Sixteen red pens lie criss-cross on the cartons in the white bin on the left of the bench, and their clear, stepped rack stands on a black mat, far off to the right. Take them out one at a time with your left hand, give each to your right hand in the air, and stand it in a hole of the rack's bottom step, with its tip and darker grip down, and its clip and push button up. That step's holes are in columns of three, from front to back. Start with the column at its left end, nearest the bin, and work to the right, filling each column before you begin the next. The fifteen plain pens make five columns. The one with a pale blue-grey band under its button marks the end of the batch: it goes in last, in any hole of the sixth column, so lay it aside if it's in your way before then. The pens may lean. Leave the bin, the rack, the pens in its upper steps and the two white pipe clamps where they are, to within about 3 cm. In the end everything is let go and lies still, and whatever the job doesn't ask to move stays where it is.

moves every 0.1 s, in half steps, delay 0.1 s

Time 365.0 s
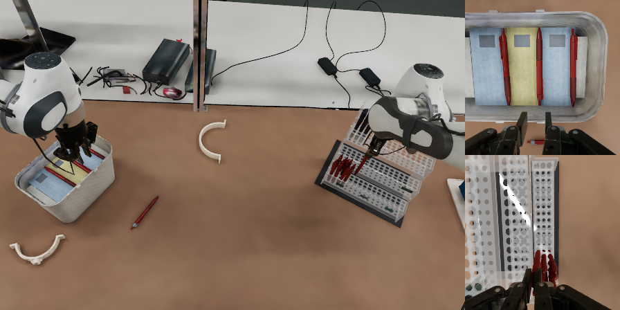C555 R629726413501600499450500414009e629617300 L412725399500600500553500585025e373617293

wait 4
R496504500 L477512514
R493506503 L455526529
R493506503 L452530534
R491510507 L446548542
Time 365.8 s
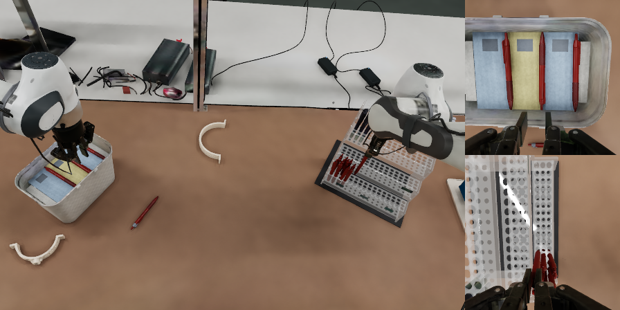C555 R629726413500600500450500413009e629617300 L408725400499600500552500585025e373617294

R490512508 L453562547
R492514509 L466562545501506498500
R491516511 L479566539501506498500
R493518512 L492562533501506498500
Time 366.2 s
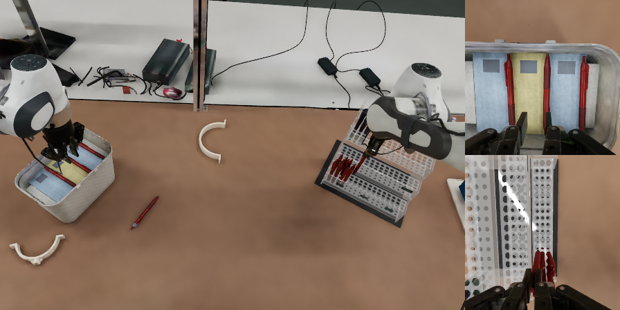C555 R627726413500600500451500413009e628617300 L400732403499600500551501586025e372618297

R495518513 L499554529502506497500
R493520515 L502548527502506497500
R495522516 L502542524
R495522516 L501536522
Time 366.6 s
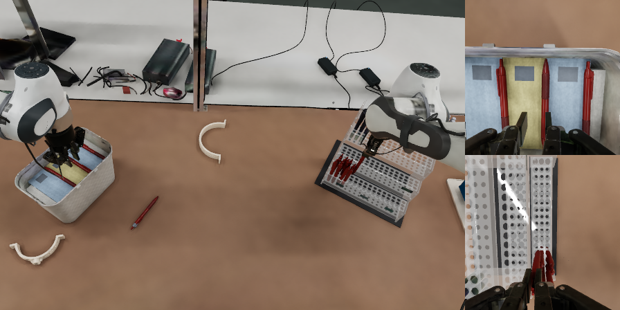C555 R627726413500600499451500413009e628617300 L399738404499600499552501586025e371621300

R494522517 L501534522
R496522519 L502532520
R495522520 L500534519
R495522520 L500534519
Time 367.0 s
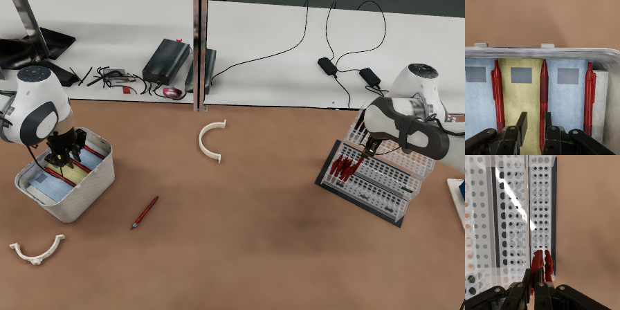C555 R626727413500600499451499413009e628617300 L399741405499600499552501586025e372622302

R497522521 L501530517
R497520521 L501524517
R498518522 L501518517
R498518522 L501514517
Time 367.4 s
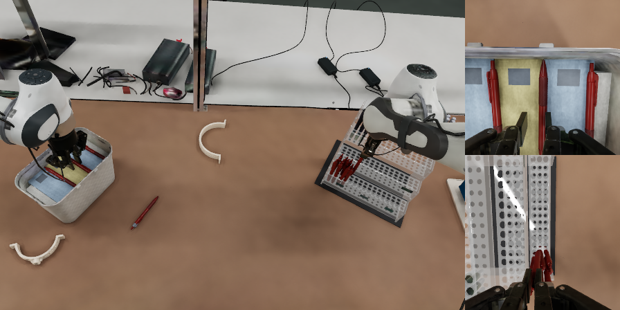C555 R625727413500600499451499413009e628618301 L399743405499600499552501586025e372623303

R498518522 L501514517
R498516522 L501514517
R499510521 L501514514
R500504516 L500510512
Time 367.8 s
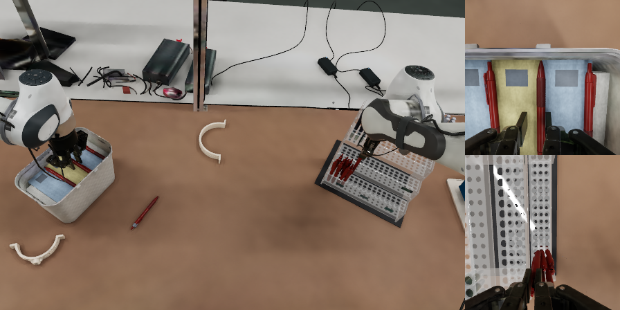C555 R625729415501600499450500414009e628619302 L399744406500600500553500585025e372623303

R501498510 L501506510
R501496503 L502500508
R501496498 L503496507
R500496496 L503496502
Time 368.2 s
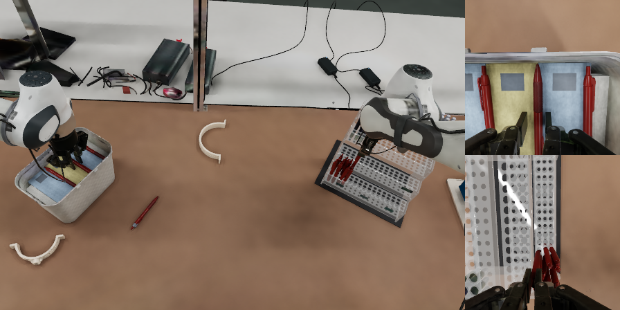C555 R625730416500600500450500414009e628620304 L399745407500600500554500584025e371624304

R501498494
R501498494 L502500497
R501498494 L502500497
R501498494 L500500496
R501498494 L500500496
R501498494 L499500497
R500498493 L498500496
R500498493 L498500496
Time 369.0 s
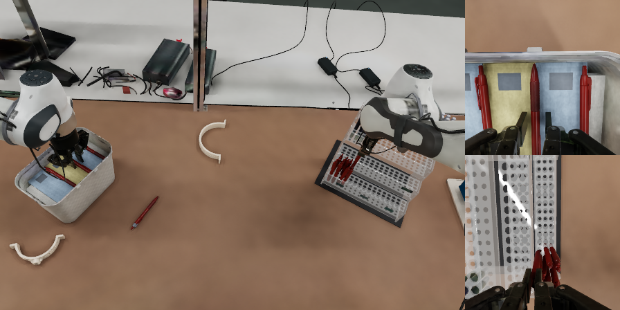C555 R625730416500600500450500414009e628620304 L399745407500600501554499584025e372624305

R501498494
R501498494
R500498496
R500498496
R500496496
R500506500 L500498500500498500475
R501516503 L500498500500498500475
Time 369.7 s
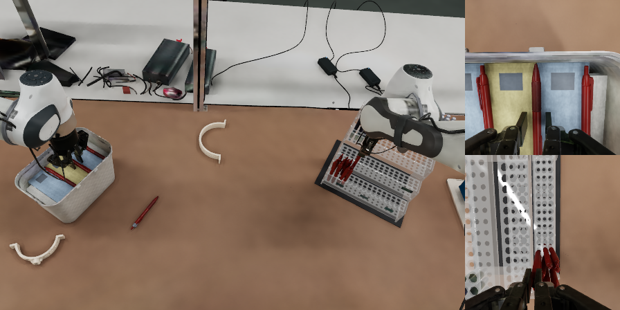C555 R625730416500600499450500414009e628620304 L399745407500600500554500584024e371624305

R501526503 L500498500500498500476
R501534503 L500498500500498500491
R499538506 L500498500500498500492
R499538509 L500498500500498500492
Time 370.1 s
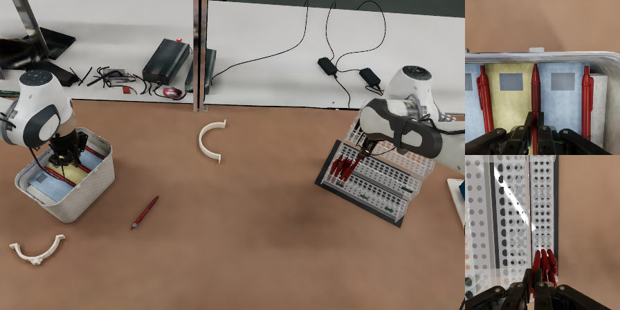C555 R625731415501600498450499414009e628620304 L399745407500600500554500584009e371624305

R499540509
R499540509
R500542507
R500546504
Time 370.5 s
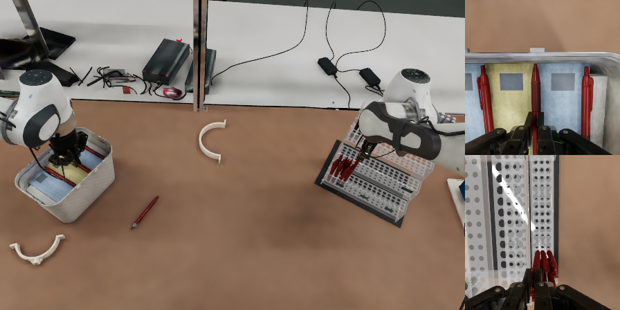C555 R625733415501600499450499413009e628620304 L399745407500600500553500585009e371624305

R500546504
R500546504
R499540506
R499530509
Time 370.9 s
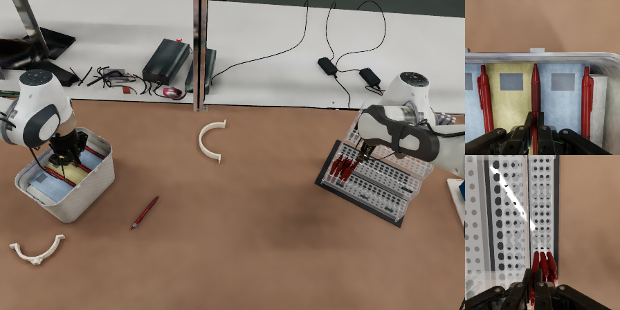C555 R625736414501600499450500413009e628620304 L399745407500600500553500585009e371624305

R499520509
R499510509
R499502509
R499494509
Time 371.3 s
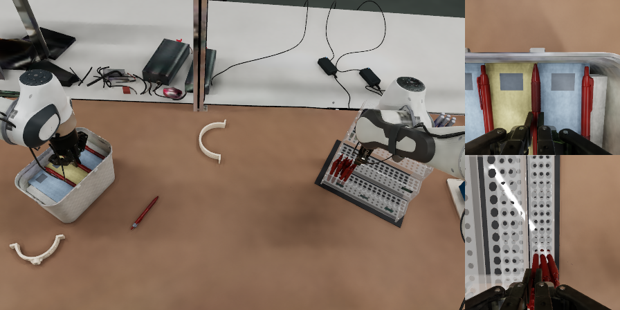C555 R625739414501600499450499414009e628621306 L399745407500600500553500585009e371624305

R499492509
R500492507
R501492505
R501494503
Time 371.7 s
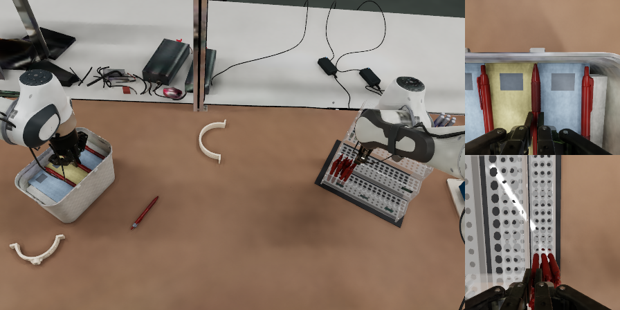C555 R625739415501600499450500414009e628621306 L399745407500600500553500585009e371624305

R501496503
R501496503
R501496503
R499496502
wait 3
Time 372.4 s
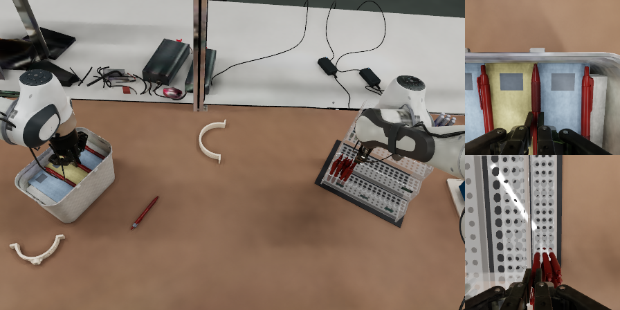C555 R625738416501600500450500414009e628621306 L399745407500600500553500585009e371624304

hold
R501502498499500502535 L501470498
R499502497499500502535 L501440498
R499502497499500502535 L501440498
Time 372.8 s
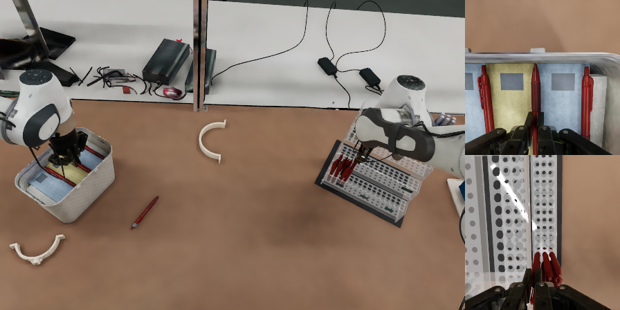C555 R625738416501600500450500414015e628621306 L399744407500600500553500585009e371624304

R498502496499500502523 L504424498
R496504495497500501510 L507418497
R496504495 L507424497
R487466495 L535422488500498493492
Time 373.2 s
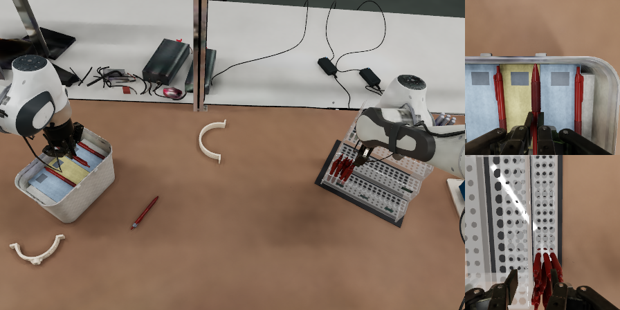C555 R626738415501600499450500414044e628621306 L398731407498600500553500585009e371620299

R478430494 L562426482499494490492
R455414485501498505500 L585444474499490483492
R436412475502496508500 L594460472498486480492
R422420463503494511500 L591474473499486478492
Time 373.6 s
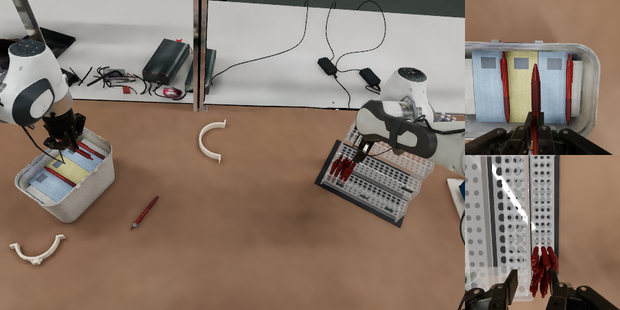C555 R621730416499600499450499413044e627620304 L407721405503600501550498587009e372618296

R440444464501494510500 L563488480499488483492
R440458459500492512500 L560494478497488482492
R436468455500488516500 L566494476498486480492
R428468450501484522500 L578494472499484478492
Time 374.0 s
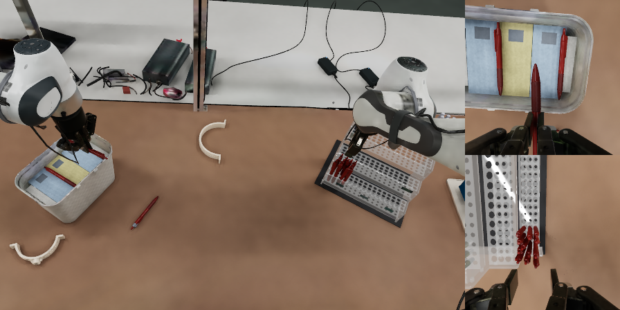C555 R611722414494600499452496412044e626617300 L415719402509600500545496589009e373617294

R443474454501486517500 L563494477501486482492
R443472452502486515500 L566496476502486480492
R438470449503486518500 L568496476501484479492
R425468446504484521500 L577496474500482477492
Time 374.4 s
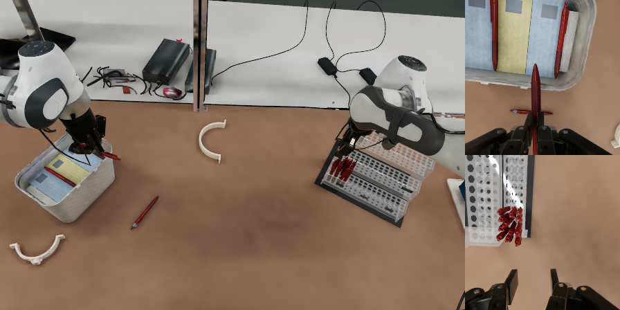C555 R601719410484599498458492410044e625616297 L425717399516599499540494592009e374616293

R444474453502486515500 L559498479501486482492
R444472450504486516500 L562498479501486482492
R438472449506486517500 L566498479501484479492
R427470447507484520500 L575496475500482477492
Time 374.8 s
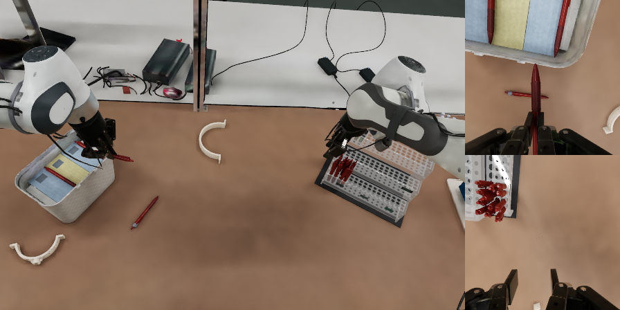C555 R590715407474597497465488407044e624614294 L434717396523597499533493594009e375616292

R446476454505486515500 L559498479501484482492
R446474454507486516500 L559496479501484482492
R440474452506486517500 L563494480500484481492
R429472451507486520500 L573494476499482478492
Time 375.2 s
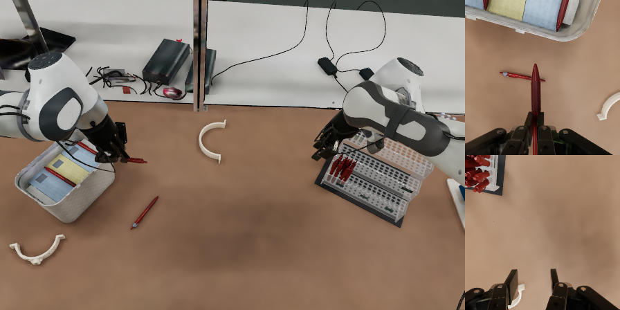C555 R577711402464593497473486405044e623613291 L445716393532595500526491596009e376615291

R450478456508490514500 L555496482499484483492
R446476454508488514500 L558498481499484483492
R442474453509488517500 L561496480498482480492
R431472452511488521500 L571494479497482477492
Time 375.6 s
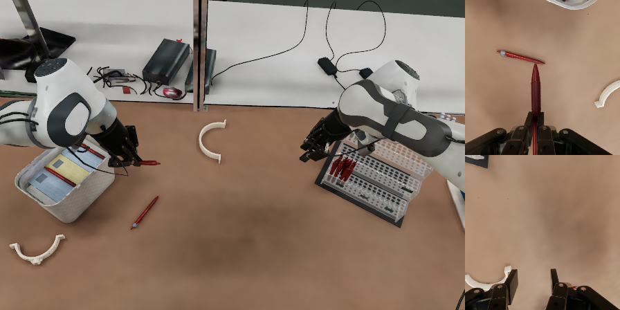C555 R566708398455589495481485403044e622612288 L455715390539592500520492598009e377615290

R452480459510490515500 L554498484499484483492
R452480459511490513500 L557498483499484483492
R447478461512492514500 L561496483497482482492
R434474458514490520500 L570496481496480479492
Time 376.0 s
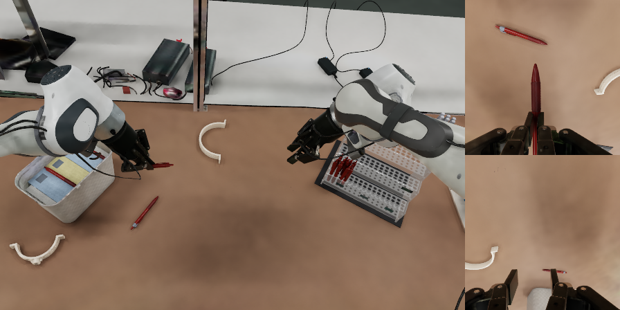C555 R557704394447585494487485402044e621611286 L463714387545589500514493599009e378615290

R452482464512494514500 L553500485498484485492
R450482463513494513500 L555502486496484484492
R447482464514494515500 L560500489495482481492
R436478459515492518500 L570500488495480478492
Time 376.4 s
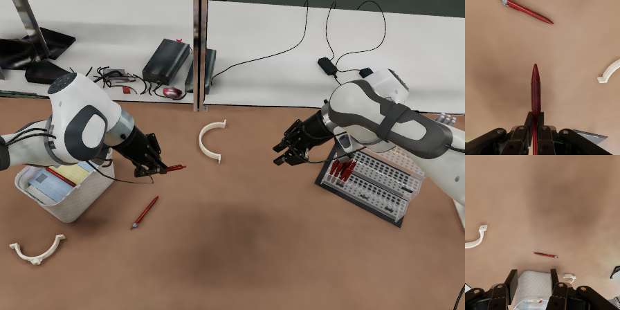C555 R546700390439579494494487401044e620610284 L472713384552586500508495600009e379615289

R455486466513494513500 L555504494496484484492
R453488465513494513500 L558508493496484484492
R448488466514494515500 L562508493496484484492
R436486464515494518500 L570506493494484483492
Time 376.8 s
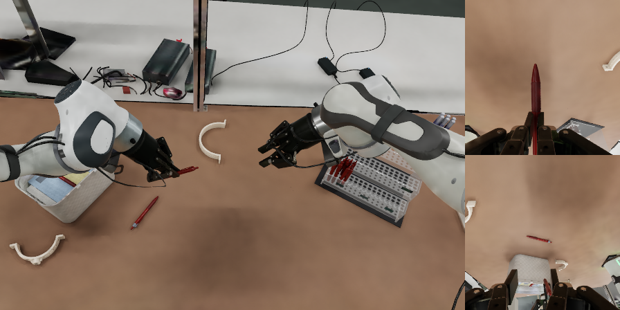C555 R533697386431572493501491400044e619610283 L482711380559581501502497600009e381615289

R455494470513496513500 L556508496497486486492
R452502471514498508500 L549508499497488489492
R445508471512500507500 L547506503498488492492
R433512471512500507500 L551504505498488492492
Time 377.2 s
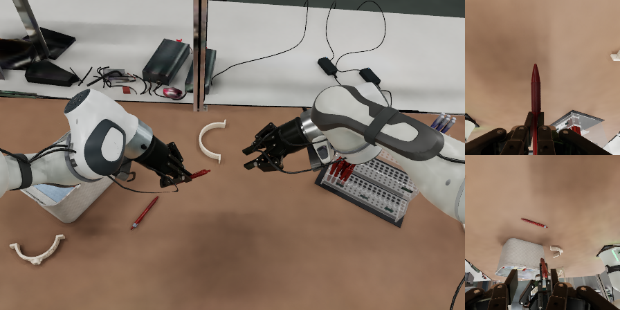C555 R523694382425566493505495400044e617610282 L490711377562579501499499600009e383616290

R449514476510500506500 L544504508498490492492
R457528486508500502500 L532504512500492493492
R465538496507502500500 L519506519500492493492
R468544502505502499500 L512506523501492494492
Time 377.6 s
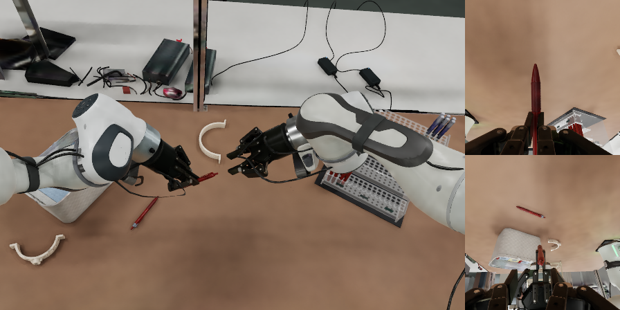C555 R514694378423564494506498400044e616610282 L494711375562578501498500600009e384616290

R470544503 L510506522501492494492
R476536504 L511506521500492493492
R480530509504504500500 L510506515500494496492
R483524513506504501500 L508506510
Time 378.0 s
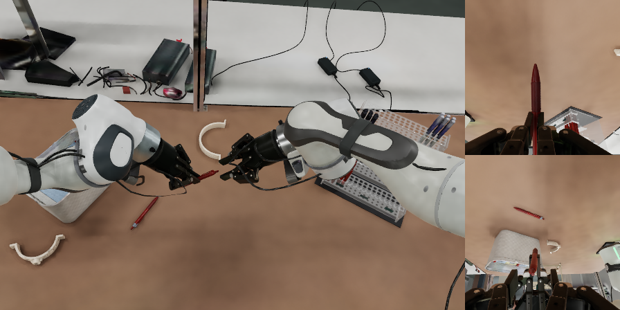C555 R509700376424564493506497400044e614611284 L494711377564577503495500600009e384617291

R483520513506504501500 L506502506
R483520513504502500500 L503498502
R483520513
R483520513
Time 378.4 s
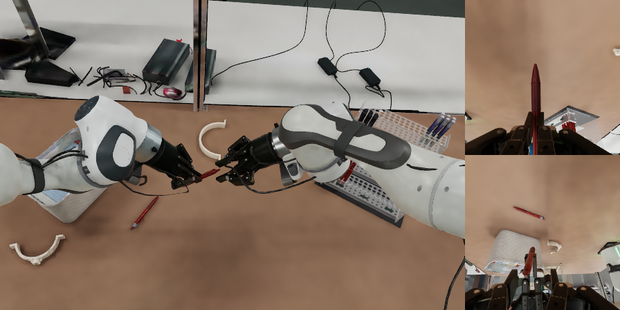C555 R507701376423564494506497400044e613612286 L495712378564577503494500600009e385618292

R487518513505502499500
R492516514505502499500
R496512514505504499500
R499510513505504499500
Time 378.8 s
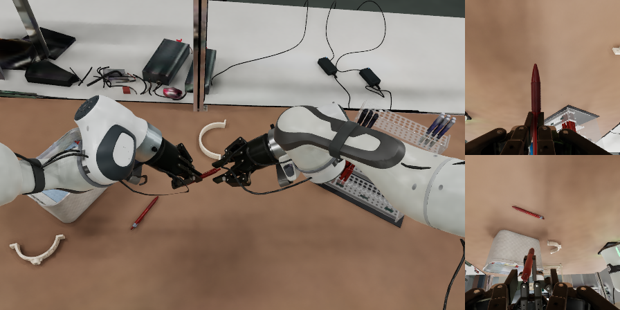C555 R506703376423564493506497400044e613613287 L495712378564577504495500600009e385618292

R500508512505502499500
R500508512505502499500
R499508509 L497500498
R500508507 L497500498
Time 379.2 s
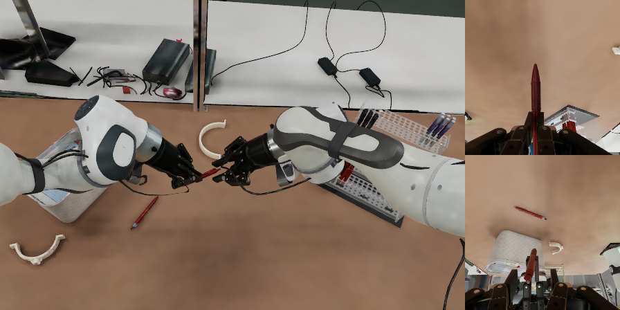C555 R505703377424564495505499400044e612613287 L495712378564577504495500600009e385618292

R502504504 L497500498
R502502501 L497500498
L497500498
L497500498
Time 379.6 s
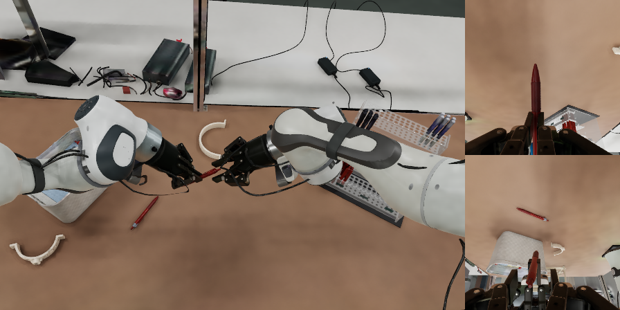C555 R505704378424565496505500400044e612613288 L495712378564577504495500600009e385618292

L497500498
L497500498
R502498501499500502460 L497500498
R502498501499500502460 L497500498
R500498500499500502460 L497500498
R499498497500500500474
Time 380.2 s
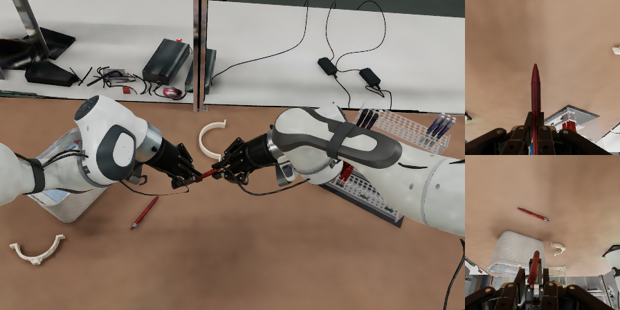C555 R506704378424565496505500400018e612613288 L495712378564577504495500600009e385618292

R498500496500500500490
R498500496500500500491
R499500497500500500491
R499500497500500500491
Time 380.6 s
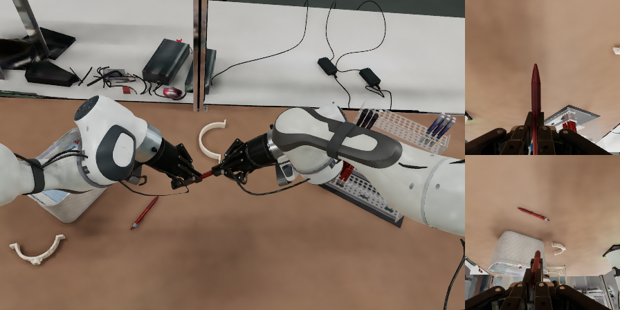C555 R505704378424564496505500400009e612613288 L495712378564577503495500600009e385618292

hold
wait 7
L499500502498500499517
L499500502498500499517
L490492501500500500517
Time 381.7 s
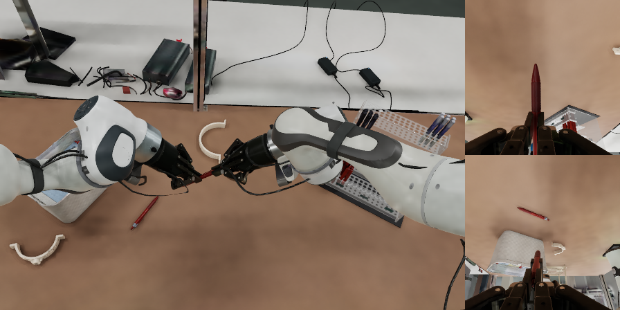C555 R505704378424564496505500400009e612613288 L495712378564577504495500600018e384617291

L484482500500502500507
R529486501 L473476498
R555472505 L462472498
R556472503 L465478496
